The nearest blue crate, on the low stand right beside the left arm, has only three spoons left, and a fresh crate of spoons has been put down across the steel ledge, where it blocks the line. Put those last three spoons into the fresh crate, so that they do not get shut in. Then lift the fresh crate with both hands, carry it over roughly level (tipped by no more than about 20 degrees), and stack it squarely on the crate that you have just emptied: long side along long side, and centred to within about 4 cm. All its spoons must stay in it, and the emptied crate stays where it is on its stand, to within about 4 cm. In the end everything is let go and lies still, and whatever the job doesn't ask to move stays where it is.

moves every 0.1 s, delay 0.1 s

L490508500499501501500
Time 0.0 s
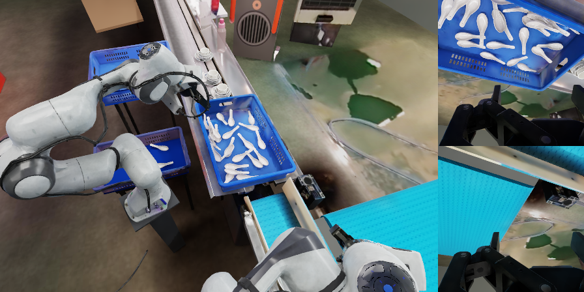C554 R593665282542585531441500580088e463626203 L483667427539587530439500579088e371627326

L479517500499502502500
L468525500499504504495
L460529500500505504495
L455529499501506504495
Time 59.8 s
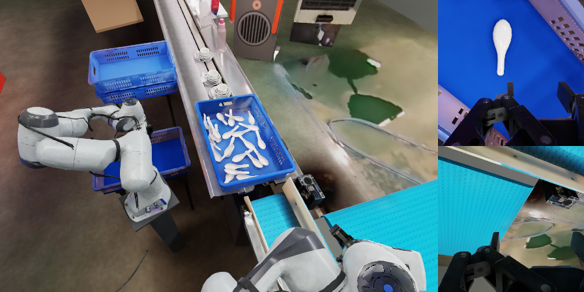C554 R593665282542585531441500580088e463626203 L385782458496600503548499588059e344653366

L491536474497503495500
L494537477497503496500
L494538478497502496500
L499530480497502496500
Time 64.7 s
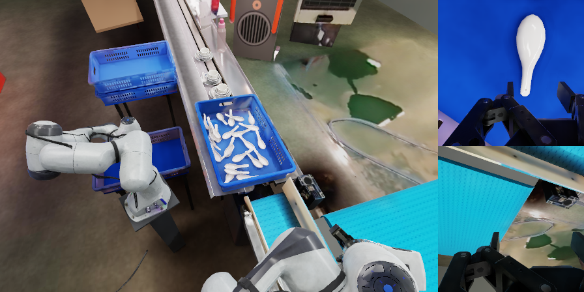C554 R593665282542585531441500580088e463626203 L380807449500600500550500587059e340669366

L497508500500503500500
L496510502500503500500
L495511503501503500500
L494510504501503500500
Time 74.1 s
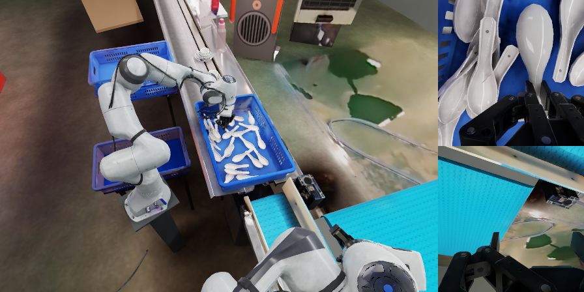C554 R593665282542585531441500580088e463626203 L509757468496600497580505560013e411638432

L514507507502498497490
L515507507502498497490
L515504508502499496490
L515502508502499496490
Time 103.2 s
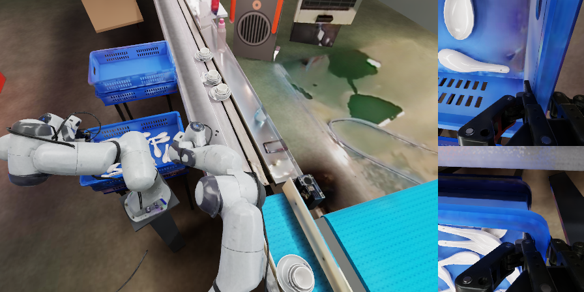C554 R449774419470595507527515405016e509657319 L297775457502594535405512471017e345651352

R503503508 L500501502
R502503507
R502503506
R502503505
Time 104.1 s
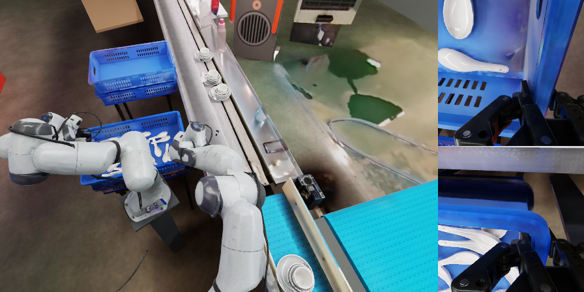C554 R449774420470595507527516405031e509658319 L298775458501594535405512470031e345651353

R503499506502499501515 L500501498500501500514
R503497505 L500501497
R502497503 L500502497
R502497502 L500502497
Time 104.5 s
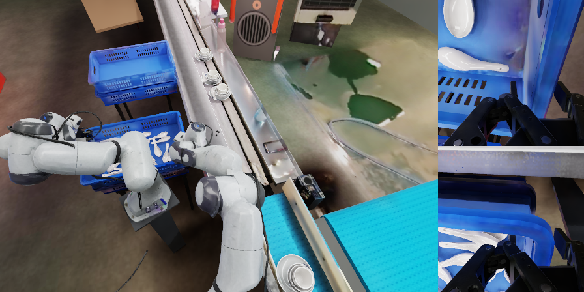C554 R449775421469595508527517405052e509659319 L298775459501594535405512470052e345651352

R502497501 L500502497
R502497501 L500502497
R502498501 L500502497
R502498501 L500502497
R502498501 L500501497
R503489498 L498493493
R505480496 L497485488
R508468494 L496474483
R512458491 L497464478
R517451486 L502457474
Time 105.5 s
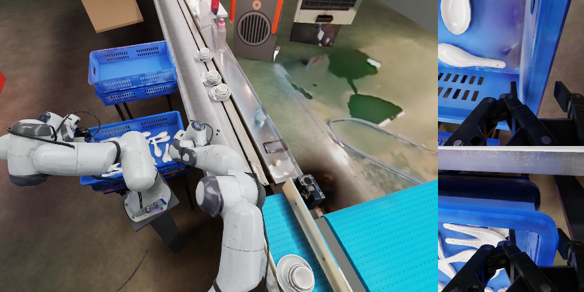C554 R449770424468594510526520406052e510657318 L294770458500593537406512469052e346650349

R520449480498498499500 L507453472497502498500
R520451478497498499500 L512455472497502498500
R519455477497499499500 L515458474496502498500
R514469477497499499500 L517472479496502498500
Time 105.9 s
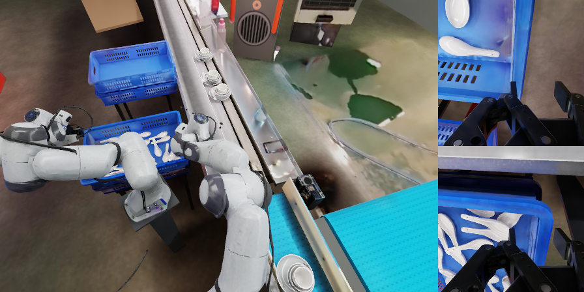C554 R453757424468594511527520406052e513650316 L292757453498593538406511469052e350645343

R510482478496499499500 L518485484496502497500
R506492479496499499500 L517494488497502497500
R504496481496499500500 L517498491497502496500
R504496482497500500500 L515498492498502496500
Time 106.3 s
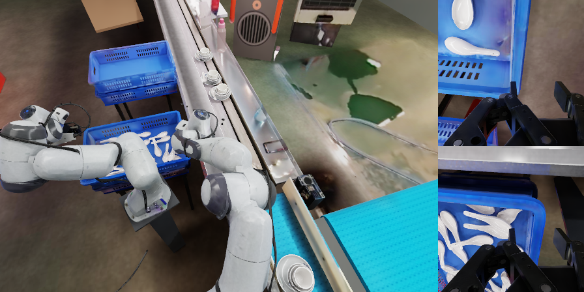C554 R454754423469594511528520406052e514646314 L293754451498593536405510469052e352642341

R504495483497500500500 L514498492498502497500
R504494484 L513497492498502497500
R505493485 L513497492498502497500
R505493485 L513497492498502497500
R505493485 L513497492498502497500
R505493485 L513497492498502497500
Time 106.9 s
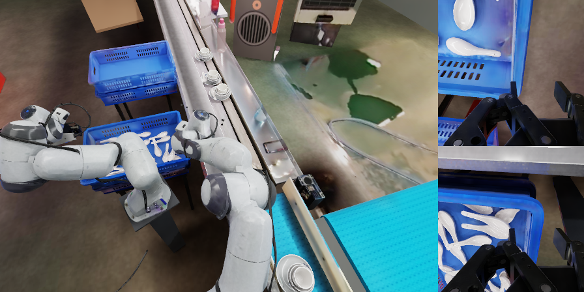C554 R454754422469594510528519406052e514646314 L293754451499593536405511469052e353641341

R505493485 L511497492498502497500
R505493485 L508497493
R504494486 L504497495
R502496487 L502498497
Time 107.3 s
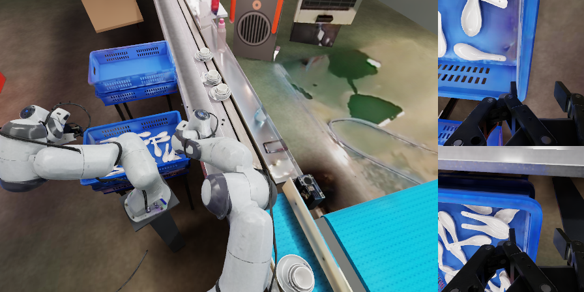C554 R455753421469595510527519406052e515644314 L296754449501594535405512471052e353640341

R500499490 L502499499
R499501492
R498503494
R498503495
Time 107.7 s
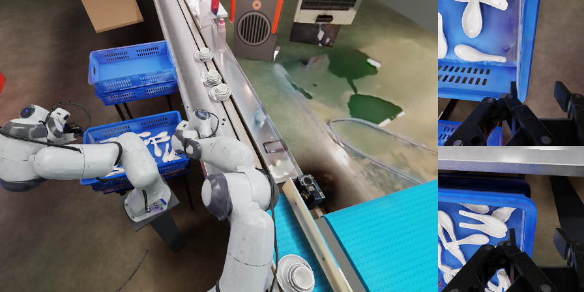C554 R456752420469595509528518406052e515642313 L296754449501594535405512471052e354639341

R499502496
R499502496
R499502496
R498502496
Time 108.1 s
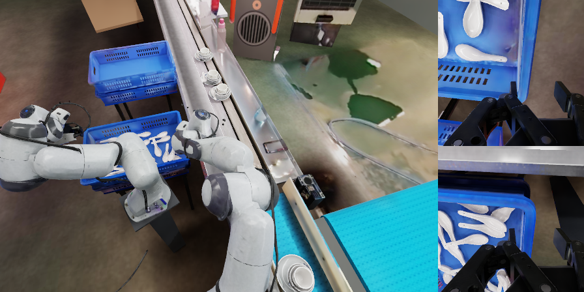C554 R456752419469595509528518406052e515642313 L296754449502594535405513471052e354639341

R498502496
R498502496
R498502496
R498502496
R498502496
R499501498
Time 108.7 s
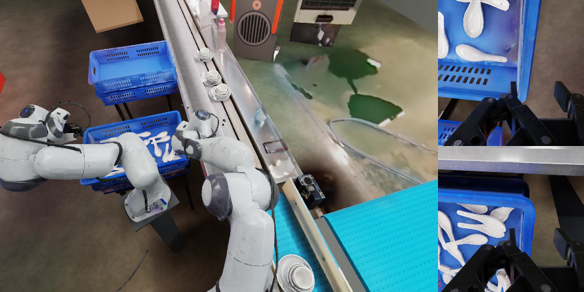C554 R456753419469595509527518405052e515642313 L296754449502594535405513471052e354639341

hold
hold
hold
hold
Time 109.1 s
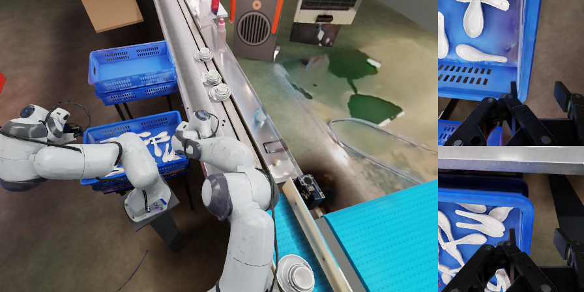C554 R455753418469595508528517405052e515642313 L296754449502594535405513471052e354639341

hold
hold
hold
hold
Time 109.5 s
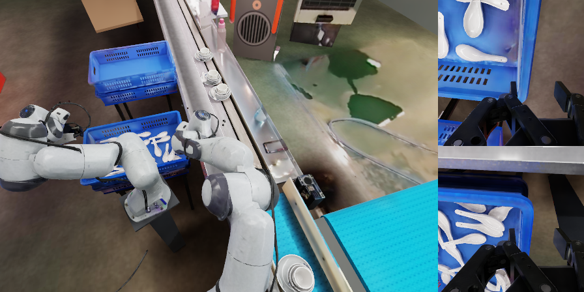C554 R455753418469595508528517406052e515642313 L296754449502594535405513471052e354639341

done
